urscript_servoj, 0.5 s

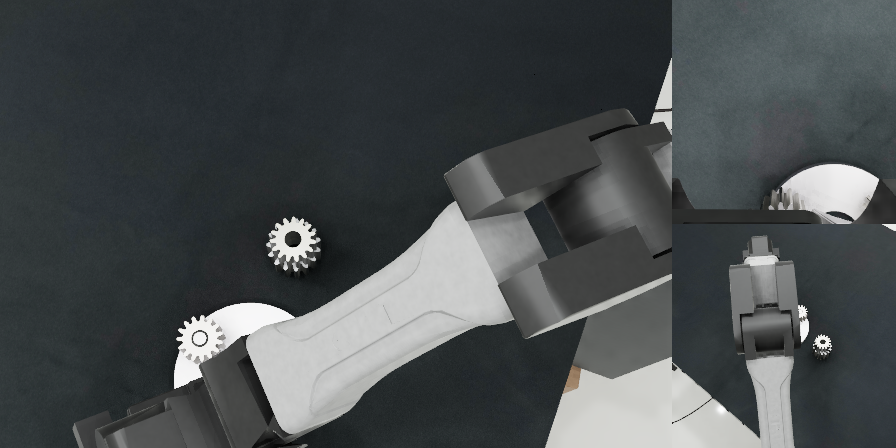R joints 44 144 99 -27 0 0, 351 338 30, 24 22 -95, 69 -72 1, 50. Camera 258 347 916, 9 -24 -97, -94 -34 0
servoj([0.7687, 2.5071, 1.7313, -0.4627, 0.0054, 0.0035])
rq_move(84)

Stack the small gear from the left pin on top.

servoj([0.7691, 2.5072, 1.7326, -0.4663, 0.0082, 0.0000])
rq_move(156)
